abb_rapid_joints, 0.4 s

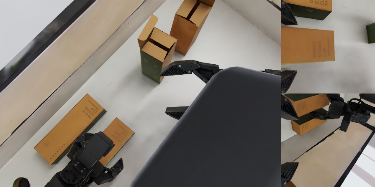R joints 70 -25 -6 -137 26 -27 13, 202 -100 207, 69 68 -25, 68 -50 54, 90. L joints 24 24 -19 -133 -53 31 -82, 215 91 33, 1 -47 -88, -100 -3 0, 94. Camera 148 27 856, 13 -14 -98, -73 -68 0
T_ROB_R: MoveAbsJ [69.9,-25.4,-6.4,-136.9,26.0,-26.7,12.9], vmax, fine, tool0;
T_ROB_R: g_MoveTo 89.5;
T_ROB_L: MoveAbsJ [24.3,24.2,-19.4,-132.7,-52.8,30.8,-81.6], vmax, fine, tool0;
T_ROB_L: g_MoveTo 94.5;

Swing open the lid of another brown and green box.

T_ROB_R: MoveAbsJ [66.2,-29.7,-6.8,-153.1,13.8,-1.6,34.1], vmax, fine, tool0;
T_ROB_R: g_MoveTo 89.6;
T_ROB_L: g_MoveTo 93.6;
